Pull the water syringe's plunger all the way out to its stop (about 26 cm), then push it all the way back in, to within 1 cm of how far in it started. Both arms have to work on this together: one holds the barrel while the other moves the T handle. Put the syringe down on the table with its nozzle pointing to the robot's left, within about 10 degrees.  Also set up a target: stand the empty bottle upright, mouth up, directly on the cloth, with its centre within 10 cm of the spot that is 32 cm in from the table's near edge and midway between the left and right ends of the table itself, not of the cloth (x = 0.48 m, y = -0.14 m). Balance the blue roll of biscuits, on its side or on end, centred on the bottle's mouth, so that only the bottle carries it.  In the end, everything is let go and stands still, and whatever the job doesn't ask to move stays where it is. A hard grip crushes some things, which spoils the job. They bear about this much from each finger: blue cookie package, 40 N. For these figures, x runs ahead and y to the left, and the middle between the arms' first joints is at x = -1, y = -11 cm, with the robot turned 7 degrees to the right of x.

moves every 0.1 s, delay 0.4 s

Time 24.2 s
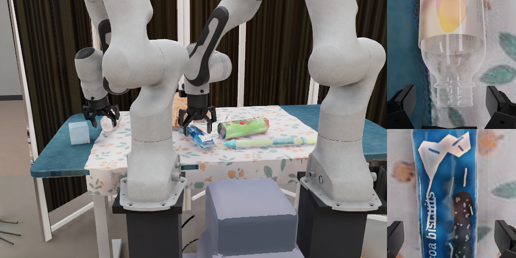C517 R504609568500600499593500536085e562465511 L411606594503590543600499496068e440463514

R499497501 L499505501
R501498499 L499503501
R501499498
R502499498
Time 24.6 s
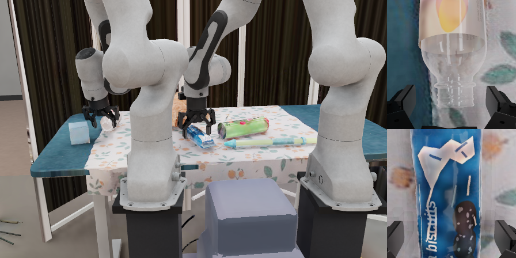C517 R503611569500600500593500536085e561466513 L411607594502591542600500495068e439464514

R502499498 L500498500
R502499498 L501498499
R502499498 L501498499
R502499498 L501498499
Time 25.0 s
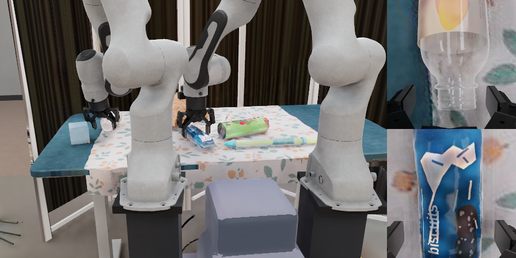C517 R502611570500600500593500536085e561466513 L411608594502591542600500495068e437465515

R501499498 L500498499
R501499499 L500498499
L500498499
L500498499
L500498499
L500498499
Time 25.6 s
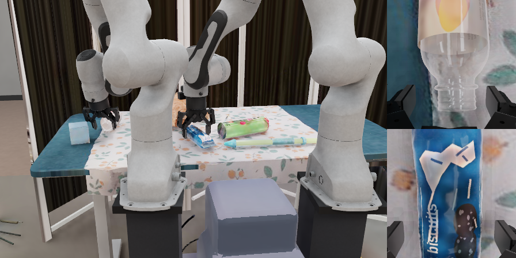C517 R503611570500600500593500536085e561466513 L411608595502591542600500495068e437465515

L500498499
L500498499
L500498499
L500499499
L501499498
L501500498
L501500498
L501500498
R500499499500500500460 L501500498500500499460
R501499499500500500460 L501500498500500499460
R501499499500500500460 L501500499500500499460
R501499499500500500468 L501500500500500499460
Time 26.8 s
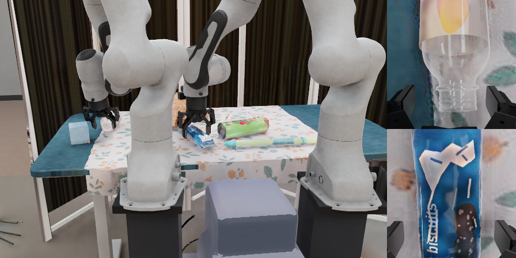C517 R503611570501600500593500536085e561466513 L410608595502591542600501495068e438465515

R501500499500500500482 L500500500500500499464
R501500499500500500488 L500500500500500499469
R500500499500500501488 L500500501500500500469
R500500499500500501488 L500500501500500500470
